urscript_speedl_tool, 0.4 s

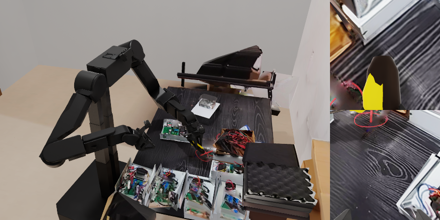R -69 1005 1175, 72 62 30, 38 0 -92, 49. L 186 1134 1297, 34 79 -51, -83 0 -56, 23. Base. Camera 1244, 0 56 83, 100 0 0

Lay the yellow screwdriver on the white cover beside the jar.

speedl(in_tool([0.000, 0.000, 0.000, 0.00, 0.00, 0.00]), a=5) # right
rq_move(127) # right
speedl(in_tool([-0.049, -0.064, -0.035, 0.08, -0.01, -0.08]), a=5) # left
rq_move(255) # left
set_base([0.000, 0.000, 0.000])
